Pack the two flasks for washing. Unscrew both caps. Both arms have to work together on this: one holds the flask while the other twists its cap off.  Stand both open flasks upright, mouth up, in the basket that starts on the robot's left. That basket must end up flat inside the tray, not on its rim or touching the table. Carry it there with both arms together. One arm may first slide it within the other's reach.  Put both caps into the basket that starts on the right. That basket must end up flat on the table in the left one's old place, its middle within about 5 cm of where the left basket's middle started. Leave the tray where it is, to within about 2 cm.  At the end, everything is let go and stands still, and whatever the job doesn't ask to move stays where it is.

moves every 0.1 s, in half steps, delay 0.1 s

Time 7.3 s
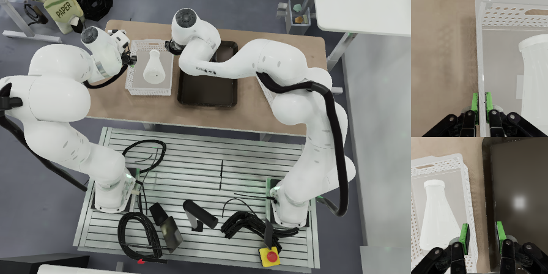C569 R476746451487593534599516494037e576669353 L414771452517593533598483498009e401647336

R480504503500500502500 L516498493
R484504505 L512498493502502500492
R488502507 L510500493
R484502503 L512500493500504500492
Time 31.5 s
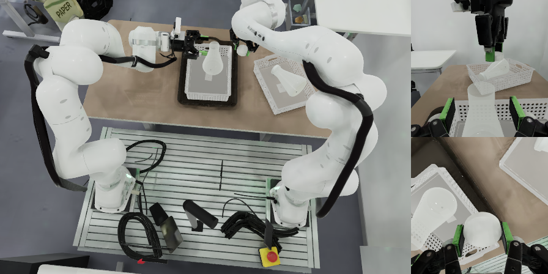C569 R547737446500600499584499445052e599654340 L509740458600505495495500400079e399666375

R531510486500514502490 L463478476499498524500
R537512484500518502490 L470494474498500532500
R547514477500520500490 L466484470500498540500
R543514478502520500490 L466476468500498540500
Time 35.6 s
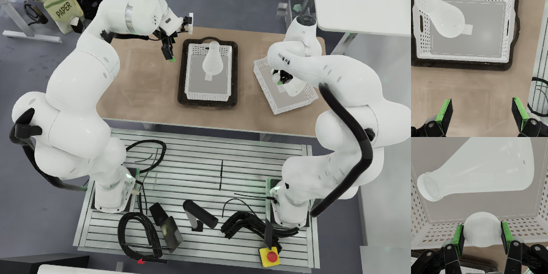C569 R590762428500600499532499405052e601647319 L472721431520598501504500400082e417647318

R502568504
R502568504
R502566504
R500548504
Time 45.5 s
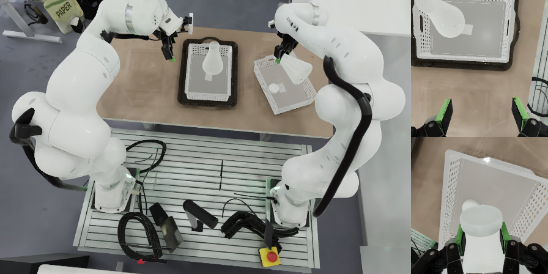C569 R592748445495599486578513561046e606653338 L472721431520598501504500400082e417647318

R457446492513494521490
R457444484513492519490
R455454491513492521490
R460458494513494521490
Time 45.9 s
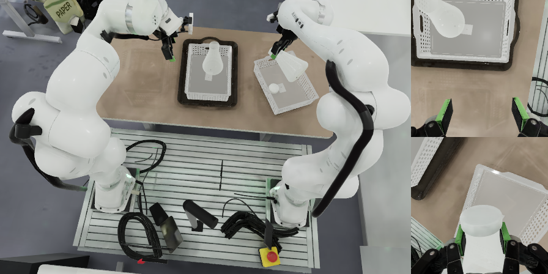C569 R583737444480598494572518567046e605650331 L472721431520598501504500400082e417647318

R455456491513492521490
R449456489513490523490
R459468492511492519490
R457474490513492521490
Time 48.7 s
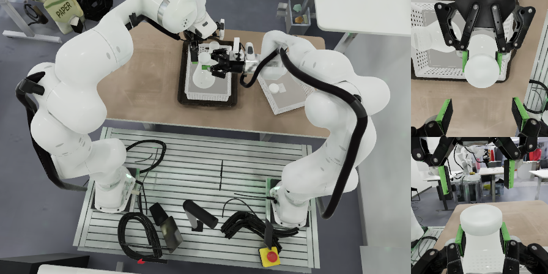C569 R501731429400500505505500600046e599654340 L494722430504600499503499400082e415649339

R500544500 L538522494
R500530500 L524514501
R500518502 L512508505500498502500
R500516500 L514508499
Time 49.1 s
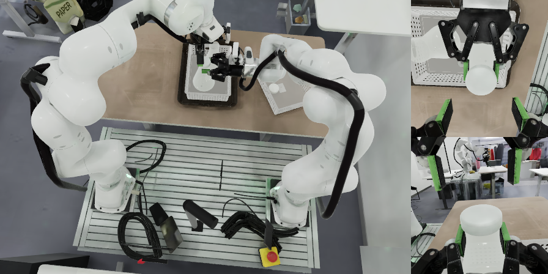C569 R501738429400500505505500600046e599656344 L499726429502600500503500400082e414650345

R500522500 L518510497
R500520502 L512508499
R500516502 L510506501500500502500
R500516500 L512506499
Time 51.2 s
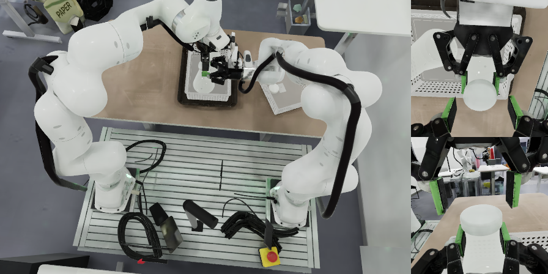C569 R501744429400500505505500600046e598658347 L503737429499600499503499400072e415653352

L500508502502500498460
L500500500502500500460
L500500500500500500460
L500502500500500500460
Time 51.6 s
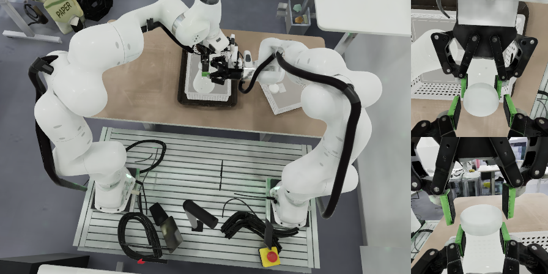C569 R501744429400500505505500600046e598658347 L503739429499600500503500400057e414653352

L500502500500500498460
L502502498500500498460
L500502498500500500460
L500502498498500500460
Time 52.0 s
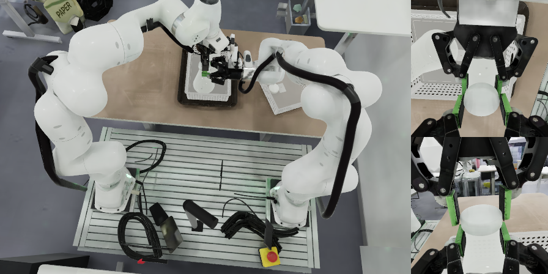C569 R501744429400500505505500600046e598658347 L503739429500600500503500400051e414653352

hold
hold
hold
hold
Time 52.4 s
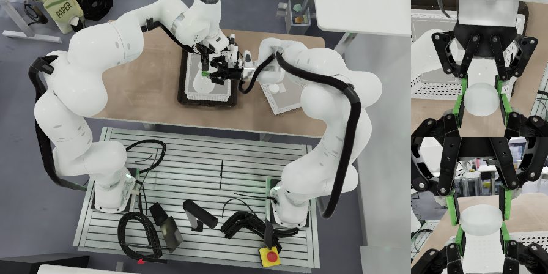C569 R501744429400500505505500600046e598658347 L503739429499600500503500400051e415653352

L502500498500484500490
L502498498500468500490
L502498498500462500490
L500498498500462500490
L500498498500462500490
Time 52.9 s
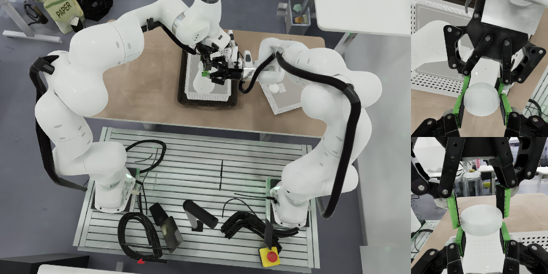C569 R501744429400500505505500600046e598658347 L503739429499600499525500403051e415653352

L500498498502462500490
L500498498502436500490
L500500498502408500490
L502500498500400500490
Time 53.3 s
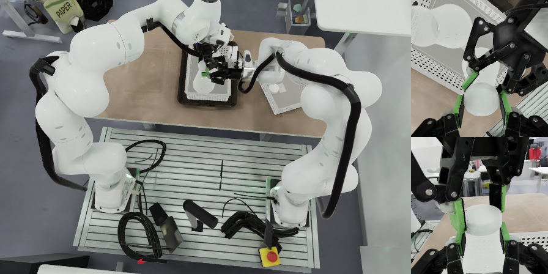C569 R501744429400500505505500600046e598658347 L503739429500600499564500423051e416653351

L502500500500402500490
L500498500502406500490
L498498498502408502490
L498494498502440502490
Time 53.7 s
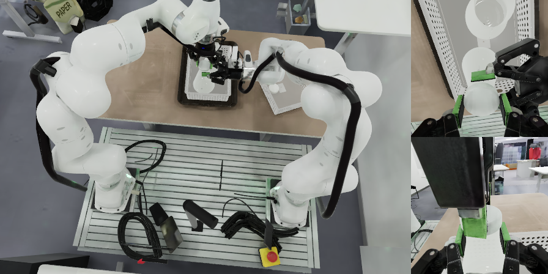C569 R501744429400500505505500600047e598658347 L504739429500600499599500487051e417653350

L500490500500470500490
L498480500500482500490
L498472500500486500490
L498480498502492500490
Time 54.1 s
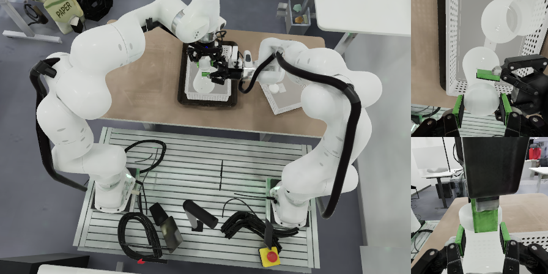C569 R501744429400500505505500600047e598658347 L504737429500600499599500511051e417653350

L498492498
hold
hold
L500498504
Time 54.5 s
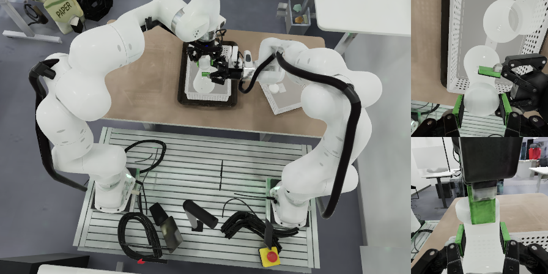C569 R501744430400500505505500600047e598658347 L504735429500600499599501513051e417652348

hold
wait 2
R500506498 L486478501
R500512500 L470458502500498500490
R500518500 L452460501500494500490
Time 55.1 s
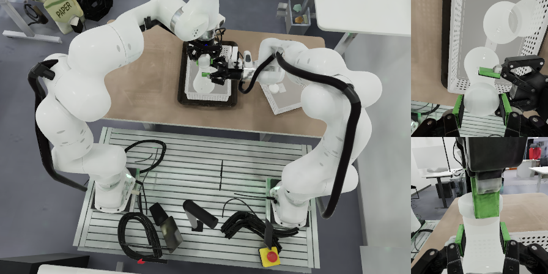C569 R501744429400500505505500600047e598658348 L502733429500600500599500514051e416652347

R500518502 L448480497498492500490
R500510502 L446506497498490500490
R500504502 L444508499500488500490
R500506502500500500527 L444506497502490500490
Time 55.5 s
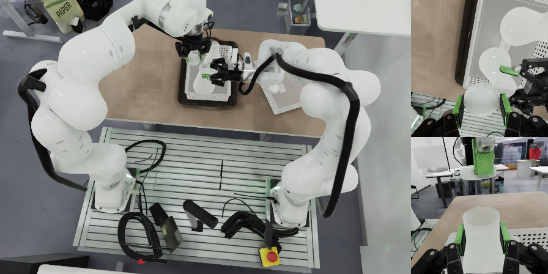C569 R501747429400500505505500600047e598659349 L491729429500600499598501521051e414649339

R500506502500500500527 L446506495502490500490
R500504502500500500527 L446508497500488500490
R498502502500500500521 L446508499500488500490
R498498502500500500513 L446508499500490500490
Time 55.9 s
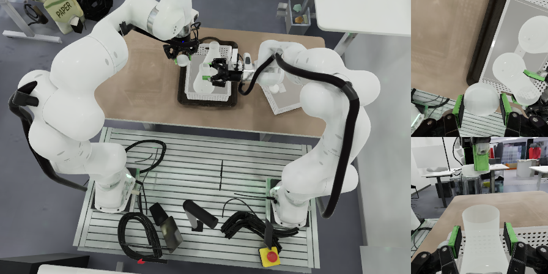C569 R501747429400500505505500600065e598660349 L479730429499600499596501529051e413647331

R500500500500500500505 L446506497500490500490
R526494499 L446508495500490500490
R554488497 L446508499502490498490
R574484494500498498500 L446508497502488500490
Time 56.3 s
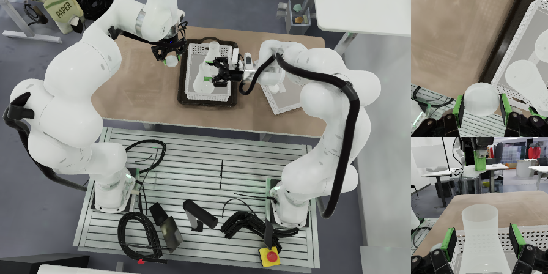C569 R504747429400501506506500600074e599659348 L467732429499600499593501537051e412647325

R572486490500498496500 L444508497500488500490
R563492484503498488472 L446506497500490500490
R565496480505500482472 L446508499500490500490
R567496476507500476475 L446508497500488500490
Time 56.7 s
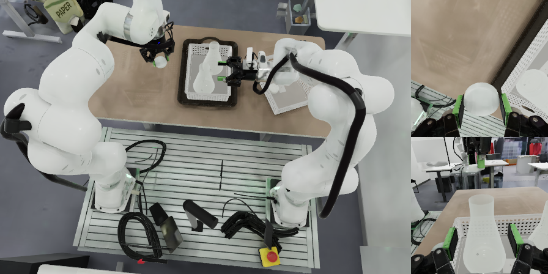C569 R519745428400507505505498600066e603655341 L456733428499600500589501545051e412646320

R567498474509498473484 L448508497500488500490
R565502474508498471492 L446506499500490500490
R565502476508500471500 L446506497500490500490
R565504474508500469500 L446508497500490500490
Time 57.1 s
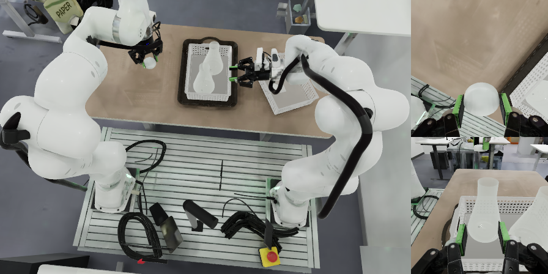C569 R533745423404526506504490599045e604649328 L444734428499600499585501553051e411646316

R567502472508498469500 L446508497502490500490
R567502474506498472500 L448508499502488500490
R567504474506500472500 L446506497500488500490
R567504474508500469500 L446508497500490500490
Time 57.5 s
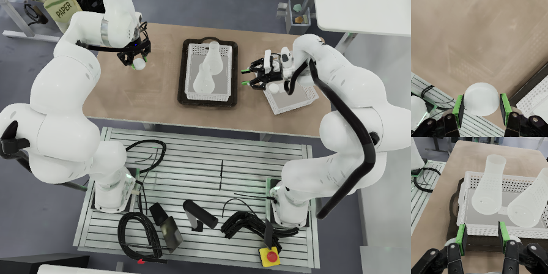C569 R547745418411546508500483599045e603646314 L432736428500600500580500560051e411647313

R567502474508500469500 L446508499500490500490
R567502474508500471500 L444508497500488502490
R569504474508500471500 L444506499500490502490
R567504474508500469500 L444506499500490500490
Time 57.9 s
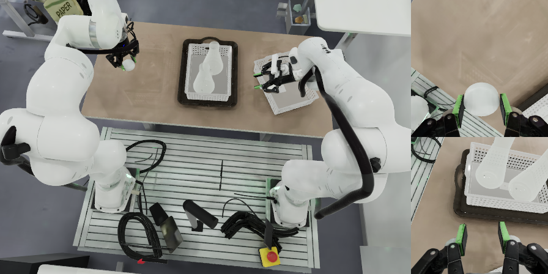C569 R561746414423563512496476597045e602646301 L421738427500600499575500567051e410647311

R567500474508500469500 L444506497500488500490
R567504474506500470500 L444508497500488502490
R569506474506500470500 L446508499500490502490
R567504476508500469500 L446508499500490502490
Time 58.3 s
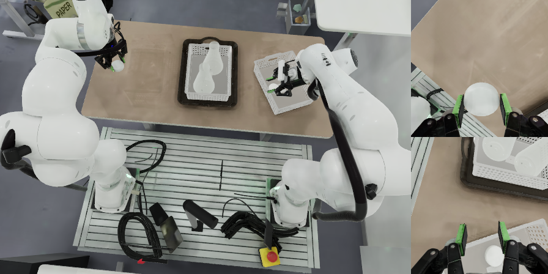C569 R575746409439577517490471595045e599648289 L409739427500600499568500573051e410647311

R567502476508500469500 L442506499500490502490
R567502474508500471500 L444508499500490500490
R567504474508500471500 L444508499500488500490
R569504474508500469500 L444508499500488502490
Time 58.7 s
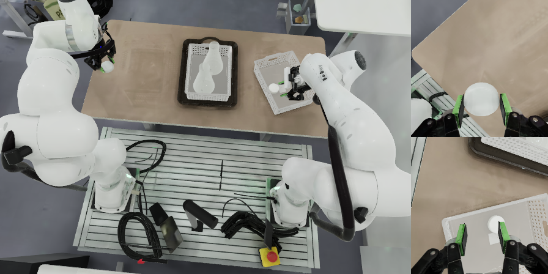C569 R589746404457587522483468593045e595651278 L397740427500600499562500578051e409647311

R567504476508500469500 L446508501500490502490
R539502486505500482500 L470506502
R533504486503500486500 L472506502500496500490
R537502488503500484500 L472504500500494502490
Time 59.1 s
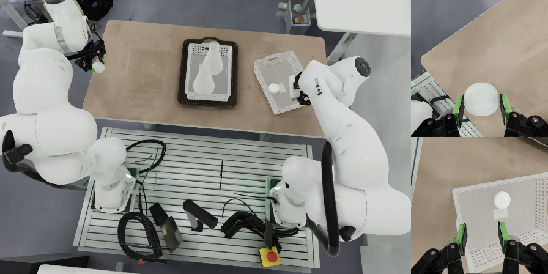C569 R600747401472592527477466591045e591655270 L388741427500600500557500582051e408646313

R541500486505500482500 L464504500500492502490
R527502488503500488500 L476504501
R522504493501500490500 L484504503500498500490
R522502493501500490500 L482502501498498500490
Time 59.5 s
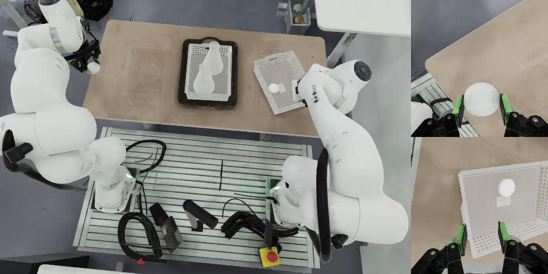C569 R607747398481594530473466590045e588657266 L383742427500600500554500584051e408646313

R520500493502500492500 L482502501498496500490
R516500491502502494500 L486502501
R518502495502502494500 L488502501
R516502495502500492500 L484502501500498502490
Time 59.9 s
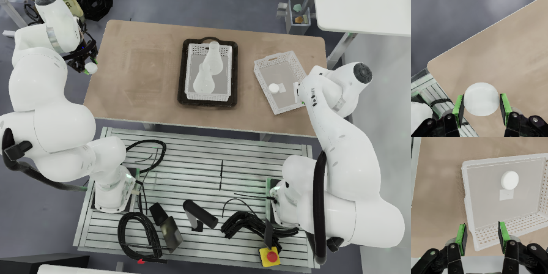C569 R610747397486594531472466590045e586658265 L380742427500600500552500586051e407646314

R516502493502500492500 L484502501
R512502495 L490502501
R506500498
Re488502503
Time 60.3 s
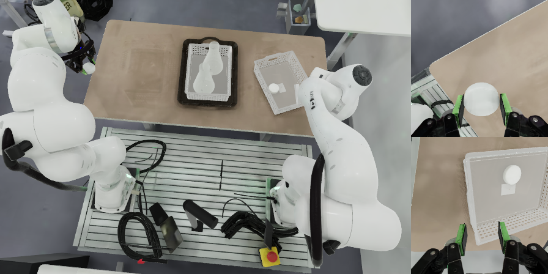C569 R612747397489594532471466589045e585660264 L378743426500600500551500586051e407646314

Re488502503
hold
hold
hold
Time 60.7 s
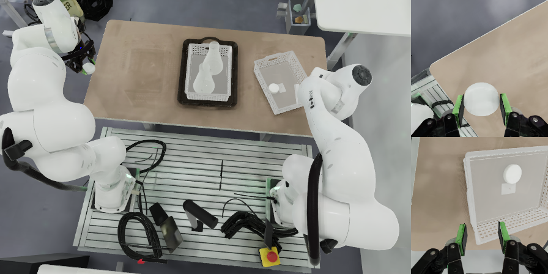C569 R613747397489594532471466589045e584660264 L378743426500600500551500586051e407646315

hold
R502524498
R504548498
R504566502
R502564506
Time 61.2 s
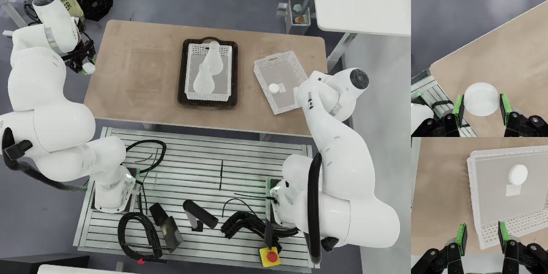C569 R613753396489594532471467590045e585658266 L378743427500600500551500586051e407646315

R499558510
R497560514
R493558518
R493556520
